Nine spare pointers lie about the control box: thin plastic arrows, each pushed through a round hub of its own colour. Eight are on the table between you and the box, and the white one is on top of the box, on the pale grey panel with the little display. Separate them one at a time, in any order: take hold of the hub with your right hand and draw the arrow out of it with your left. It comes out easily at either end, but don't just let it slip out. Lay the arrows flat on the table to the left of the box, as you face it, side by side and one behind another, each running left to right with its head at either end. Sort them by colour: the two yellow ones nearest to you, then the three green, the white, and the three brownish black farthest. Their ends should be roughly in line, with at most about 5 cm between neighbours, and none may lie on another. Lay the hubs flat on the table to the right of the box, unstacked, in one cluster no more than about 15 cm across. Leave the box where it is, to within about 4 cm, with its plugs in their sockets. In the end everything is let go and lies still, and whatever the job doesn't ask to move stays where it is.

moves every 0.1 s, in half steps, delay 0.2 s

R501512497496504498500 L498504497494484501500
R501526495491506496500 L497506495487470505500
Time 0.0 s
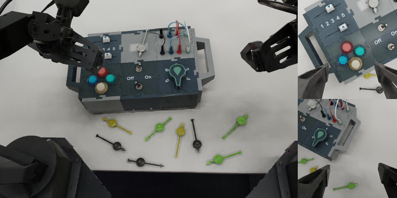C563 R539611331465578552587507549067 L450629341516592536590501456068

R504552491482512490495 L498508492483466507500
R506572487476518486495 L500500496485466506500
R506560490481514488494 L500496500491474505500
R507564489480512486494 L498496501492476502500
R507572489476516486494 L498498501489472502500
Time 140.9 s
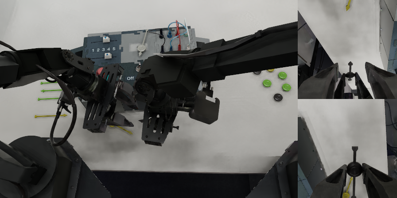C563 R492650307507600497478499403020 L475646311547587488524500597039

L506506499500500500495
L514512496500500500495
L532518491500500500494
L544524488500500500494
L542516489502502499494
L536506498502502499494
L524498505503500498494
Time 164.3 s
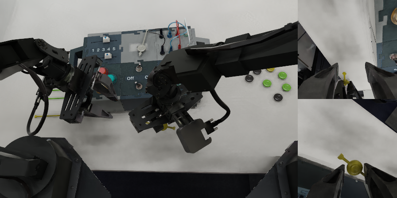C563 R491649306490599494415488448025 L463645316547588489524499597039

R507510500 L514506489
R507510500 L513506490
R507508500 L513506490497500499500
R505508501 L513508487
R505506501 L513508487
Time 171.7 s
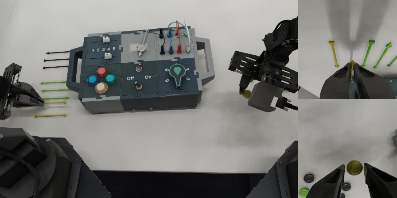C563 R545655327483598493409486539025 L406670333554584499500501600002

R548534514495530503500 L499510498
R546540515495532503500 L497506499
R545536513496530500500 L496504500
R534534510498522501500
R521534508498516501500
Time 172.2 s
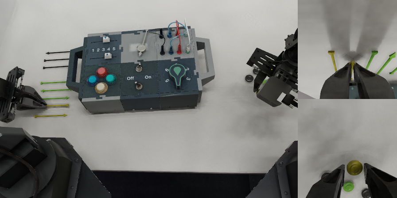C563 R556662331480598495421487560025 L406674333554584499499501600002

R517534506498514501500
R516528507498512501500
R513522506500510500500
R510516508500508500500
R506514506
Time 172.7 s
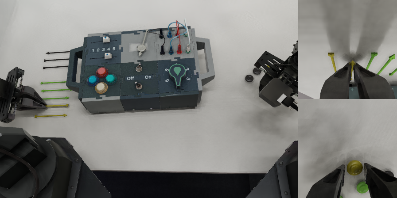C563 R560669332478598495428487568025 L406674333554584500499501600002

R503514505
R502516503
R502516503
R503514505
R502508503
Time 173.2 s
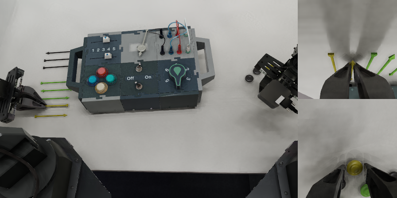C563 R561672332478598495430488570025 L405674333554584500499501600002

R502504503
R502502503
R504502502
R504502502
R502500503
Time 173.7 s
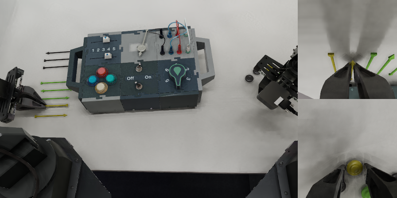C563 R561673332478598495430488570025 L405674333554584500499501600002

hold
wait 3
R500498500500500500514 L502498499500500500514
R500498500500500500508 L500498500500500500513
R500486500 L502486499500500500508
R500474500 L500476500
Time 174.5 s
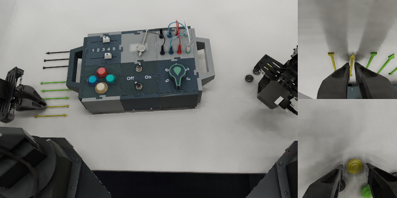C563 R561673333478598496430487570033 L405674333554584500499500600011

R486448508502500499506 L516448500498504501525
R470430513501498497507 L531426501498506504525
R440416524504492495500 L560414499500512507514
R420412529505486492500 L582410498499518510500
R406412534506484490500 L598414498500520512500
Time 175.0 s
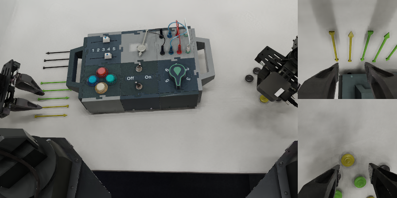C563 R560666334479598496431488572039 L407666333553585500499500600038

R404412538506486490500 L606420498500520512500
R415422534505488492500 L589440497499518510500
R427432529506490494500 L572458497500514507500
R435440527506492494500 L560468495500510507500
R453456518505494497500 L540482497499506505500
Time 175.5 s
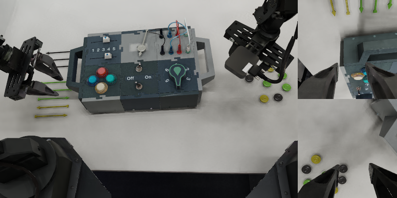C563 R540647341486599497425492566040 L428646333544589495512500599039

R451458520505494497500 L527490498498506504500
R444452524504494495500 L518494499
R432444526504492495500 L519492500498504501500
R449462516503494498500 L514494501
R446470518503494498500 L508498502
